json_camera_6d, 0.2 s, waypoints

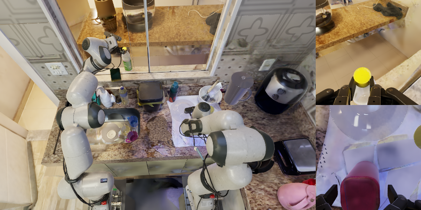R 250 166 1281, -2 44 90, 98 -18 10, 89. L -250 -398 1277, 42 -18 89, 85 42 -32, 28. Camera 1456, -1 -54 -84
{"right": {"position": [0.250, 0.166, 1.281], "rotation": [-0.203, -0.879, 0.431, 0.979, -0.176, 0.104], "gripper": 0.089}, "left": {"position": [-0.250, -0.398, 1.277], "rotation": [0.321, -0.888, -0.330, 0.848, 0.425, -0.318], "gripper": 0.028}}

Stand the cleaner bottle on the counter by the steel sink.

{"right": {"position": [0.249, 0.140, 1.242], "rotation": [-0.203, -0.880, 0.429, 0.979, -0.177, 0.100], "gripper": 0.089}, "left": {"position": [-0.253, -0.398, 1.279], "rotation": [0.329, -0.874, -0.357, 0.848, 0.440, -0.296], "gripper": 0.000}}
